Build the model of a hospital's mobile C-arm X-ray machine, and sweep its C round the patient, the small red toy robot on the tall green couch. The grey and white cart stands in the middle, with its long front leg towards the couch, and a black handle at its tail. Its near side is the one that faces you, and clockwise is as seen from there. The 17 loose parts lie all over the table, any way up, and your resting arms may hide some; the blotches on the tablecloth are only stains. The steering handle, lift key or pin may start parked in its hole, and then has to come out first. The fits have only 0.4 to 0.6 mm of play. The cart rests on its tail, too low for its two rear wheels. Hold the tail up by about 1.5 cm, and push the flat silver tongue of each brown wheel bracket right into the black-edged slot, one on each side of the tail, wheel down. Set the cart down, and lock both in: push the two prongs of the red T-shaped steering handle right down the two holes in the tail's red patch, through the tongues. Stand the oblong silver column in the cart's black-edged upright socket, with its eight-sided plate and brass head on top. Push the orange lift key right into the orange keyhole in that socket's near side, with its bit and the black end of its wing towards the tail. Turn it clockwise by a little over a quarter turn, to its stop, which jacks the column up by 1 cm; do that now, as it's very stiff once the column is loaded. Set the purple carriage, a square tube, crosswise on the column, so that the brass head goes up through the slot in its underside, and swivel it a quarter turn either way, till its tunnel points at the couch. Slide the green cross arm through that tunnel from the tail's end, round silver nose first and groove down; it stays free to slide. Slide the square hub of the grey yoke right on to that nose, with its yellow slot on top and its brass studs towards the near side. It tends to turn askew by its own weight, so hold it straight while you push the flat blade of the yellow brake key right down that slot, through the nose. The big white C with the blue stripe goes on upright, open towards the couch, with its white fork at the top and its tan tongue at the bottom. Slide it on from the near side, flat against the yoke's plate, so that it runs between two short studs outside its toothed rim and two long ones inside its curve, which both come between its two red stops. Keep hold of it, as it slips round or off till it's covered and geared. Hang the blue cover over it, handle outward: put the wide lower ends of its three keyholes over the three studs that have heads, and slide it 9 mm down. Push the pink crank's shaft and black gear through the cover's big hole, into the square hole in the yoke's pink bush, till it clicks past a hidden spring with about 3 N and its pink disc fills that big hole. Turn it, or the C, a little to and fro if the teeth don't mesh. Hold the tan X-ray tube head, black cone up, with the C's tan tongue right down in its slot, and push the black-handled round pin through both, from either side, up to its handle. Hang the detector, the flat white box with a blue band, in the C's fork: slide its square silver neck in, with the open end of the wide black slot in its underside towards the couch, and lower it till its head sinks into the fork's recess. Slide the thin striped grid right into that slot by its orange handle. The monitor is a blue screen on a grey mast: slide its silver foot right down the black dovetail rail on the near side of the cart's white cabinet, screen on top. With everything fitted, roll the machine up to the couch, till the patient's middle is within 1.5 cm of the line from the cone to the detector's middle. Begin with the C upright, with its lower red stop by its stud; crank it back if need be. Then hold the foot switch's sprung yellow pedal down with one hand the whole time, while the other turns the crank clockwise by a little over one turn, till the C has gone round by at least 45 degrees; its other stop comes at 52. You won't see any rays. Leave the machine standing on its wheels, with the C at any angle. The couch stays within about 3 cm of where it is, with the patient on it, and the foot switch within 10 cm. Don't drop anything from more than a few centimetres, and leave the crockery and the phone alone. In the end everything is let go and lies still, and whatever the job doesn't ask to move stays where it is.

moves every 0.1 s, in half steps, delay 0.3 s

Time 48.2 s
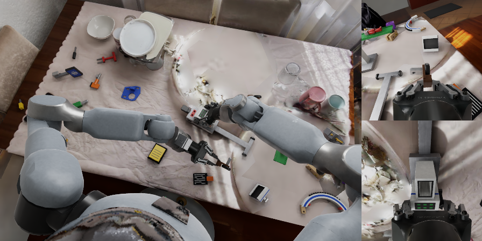C570 R515738344453584528448499415066e597626262 L534737293575560472448527419020e390665316

R490486511 L461492531530522489490
R490486511 L460492529530522489490
R491486510 L458490529530522489490e464470488
R491486510 L457490526530522489490e465472485
R490486511 L459490527530522489490
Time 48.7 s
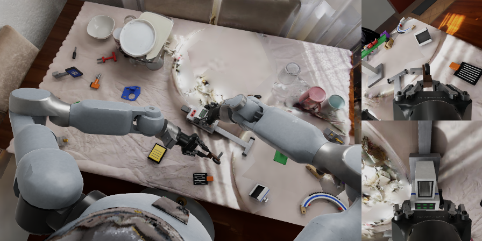C570 R515738344453584528448499415066e597626262 L525735301575560474438553443020e383656316

R490486511 L459490525528522490490
R491486510 L461490526528522490490
R491486510 L460490529531522491490
R490486511 L462490528529522491490
R490486511 L464490527529522491490
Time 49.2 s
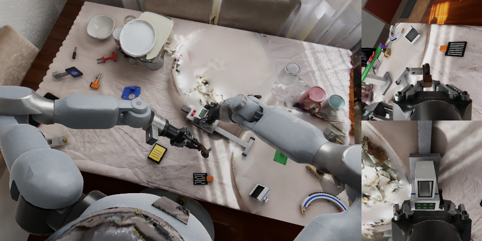C570 R515738344453584528448499415066e597626262 L515733307576560475435570471020e376649314

R491486510 L467490530529522491490
R491486510 L467490530530522493490
R490486511 L471488533530524493490
R490486511 L473488532530524493490
R491486510 L474488536530522493490
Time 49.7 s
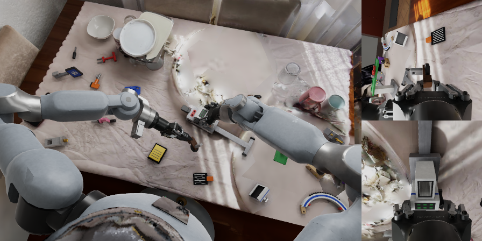C570 R515738344453584528448499415066e597626262 L505730315575561475439579509020e370641311

R491486510 L475488533530524493490
R490486511 L481488535528524494490
R490486511 L484488538528524494490
R491486510 L489488540530524493490
R491486510 L490488542528524494490
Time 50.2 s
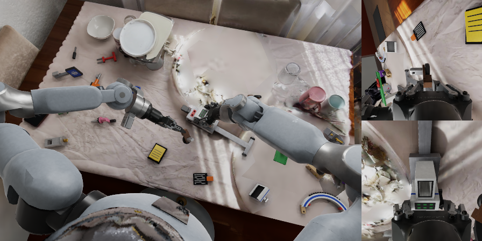C570 R515738344453584528448499415066e597626262 L500727322574563475449576540020e368638310

R490486511 L495486544528524494490
R490486511 L499486547528524494490
R491486510 L507486550528526494490
R491486510 L509486555528526494490
R490486511 L516484561526526495490
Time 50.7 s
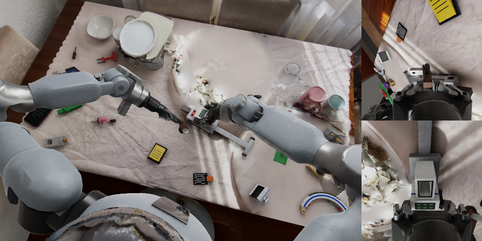C570 R515738344453584528448499415066e597626262 L498724332571565475468562572020e370637312

R490486511 L520484564526526495490e536500537
R491486510 L527488567524526496490e546500543
R491486510 L526494569523526498490
R490486511 L519496548514516498490
R490486511 L521500547514516498490
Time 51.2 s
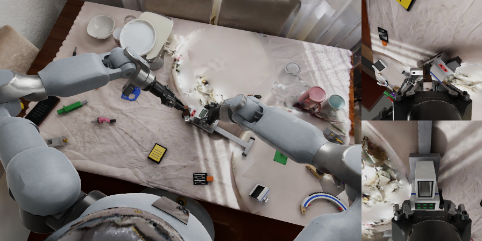C570 R515738344453584528448499415066e597626262 L502720346568568473492543590020e378639319

R491486510 L526508554517524499490
R491486510 L528500549513518499490
R490486511 L525512552515516500490
R490486511 L532524552518524501490
R491486510 L530516537513518499490
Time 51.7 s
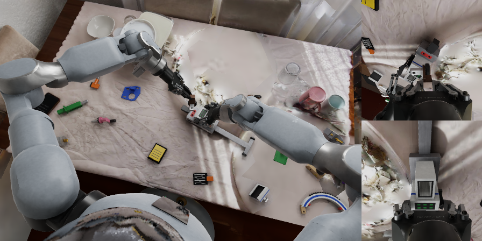C570 R515738344453584528448499415066e597626262 L509719357564571470510531595020e389641327

R491486510 L524526540513518499490
R490486511 L526546539518526501490
R490486511 L527534525512518501490
R491486510 L516532521512514501490
R491486510 L514540522513516501490
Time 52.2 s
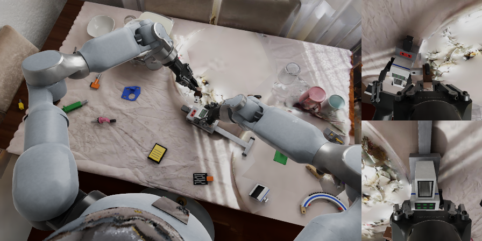C570 R515738344453584528448499415066e597626262 L518726367558575467532515593020e405643334

R490486511 L522542510511518500490
R490486511 L509526511507510501490
R491486510 L501524508507508501490
R491486510 L503522501507510501490
R490486511 L506524495506510499490
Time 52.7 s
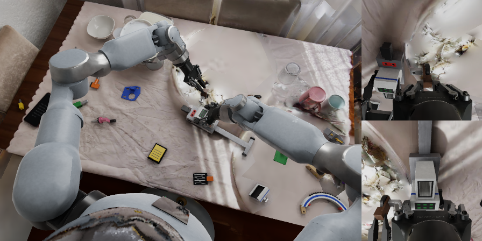C570 R515738344453584528448499415066e597626262 L523734371553578467544507589020e418646337

R490486511 L504520498504506500490
R491486510 L498516501
R491486510 L496510495503502501490
R490486511 L493510490503504501490e493488503
R490486511 L493510485e493488503
